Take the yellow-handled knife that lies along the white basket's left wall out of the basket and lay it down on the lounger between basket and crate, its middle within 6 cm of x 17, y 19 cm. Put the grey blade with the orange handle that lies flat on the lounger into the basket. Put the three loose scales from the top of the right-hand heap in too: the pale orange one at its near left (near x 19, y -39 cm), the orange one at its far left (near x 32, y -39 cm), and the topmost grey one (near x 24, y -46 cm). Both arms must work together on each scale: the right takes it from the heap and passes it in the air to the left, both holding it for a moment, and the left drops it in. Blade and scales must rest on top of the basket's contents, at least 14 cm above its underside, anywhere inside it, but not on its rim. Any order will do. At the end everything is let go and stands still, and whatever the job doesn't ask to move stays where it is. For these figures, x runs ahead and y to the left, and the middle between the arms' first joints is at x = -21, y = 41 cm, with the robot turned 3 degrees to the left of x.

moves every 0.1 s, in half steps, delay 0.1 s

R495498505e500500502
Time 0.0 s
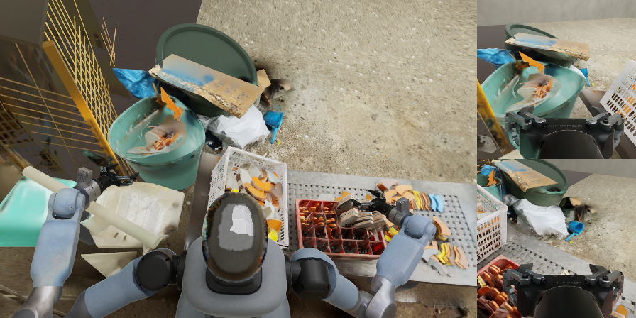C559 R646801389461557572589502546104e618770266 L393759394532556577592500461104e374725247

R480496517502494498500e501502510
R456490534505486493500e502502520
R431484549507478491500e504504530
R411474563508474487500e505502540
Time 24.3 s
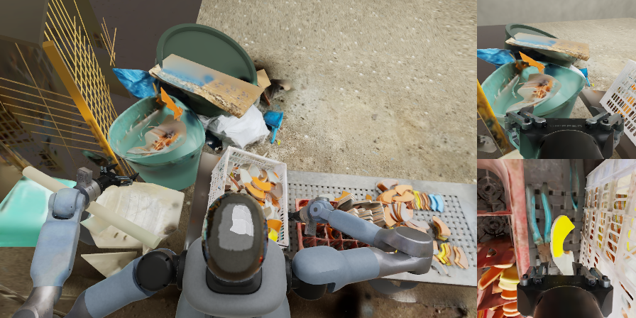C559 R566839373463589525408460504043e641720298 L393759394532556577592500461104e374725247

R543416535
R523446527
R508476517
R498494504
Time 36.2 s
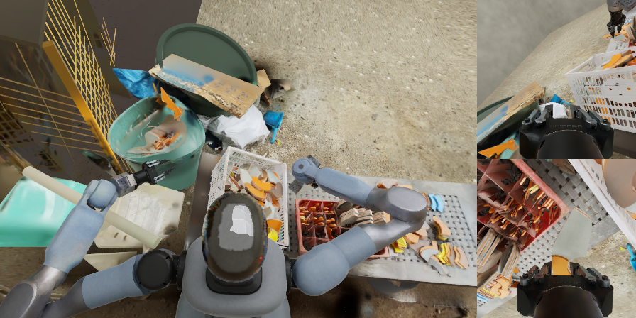C559 R592798400533588533429500570033e632698323 L443751396565541564534559427033e367717261

R445466478502480504490 L550494500513520510500
R439462479504480503490 L553496502514522512500
R442462483507480505490 L550496500511520511500
R440466485507480505490e501476490 L550496500513520510500
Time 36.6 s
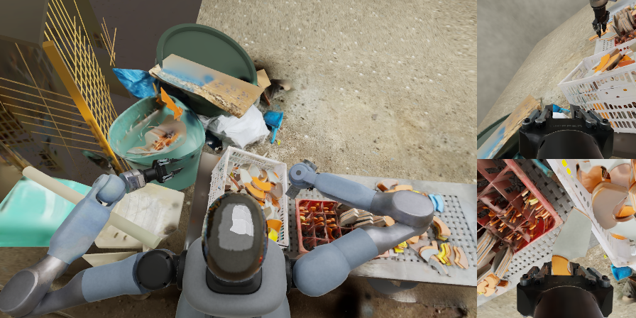C559 R583793396527588538421498562033e633696321 L452751396570542558520567428033e366716268

R432468484505478505490e496474497 L555496501516522512500
R436474484505478505490 L552498500513520510500
R435482482505478505490 L551498502513520510500
R429484482505478505490 L553500502514522512500
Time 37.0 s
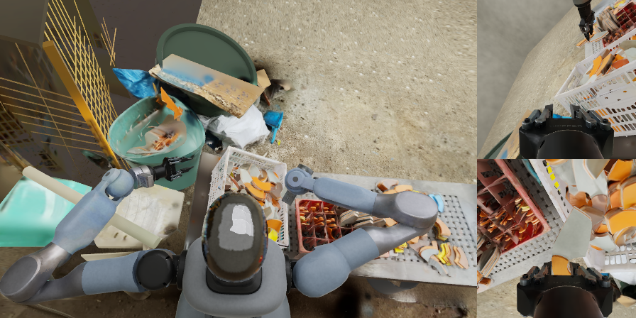C559 R570788391518588544413493549033e633693320 L464750396575542551502576435033e364713278

R432482486505480505490 L549498502512520513500
R430486490505480505490e485480522 L547500504512518513500
R424492489507478505490e479480529 L551500504516520512500
R434500486504480503490 L549498502513520510500
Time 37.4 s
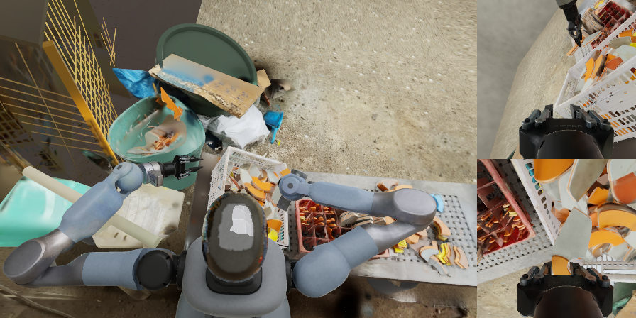C559 R556786389508587549407488536033e630691324 L474750397578544544487581443033e364710289

R434506484502482504490 L551502504513522510500
R428508485502482504490 L557504505516524514500
R442506487502486504490 L545502505511518511500
R448506490502488504490 L551502504513520510500
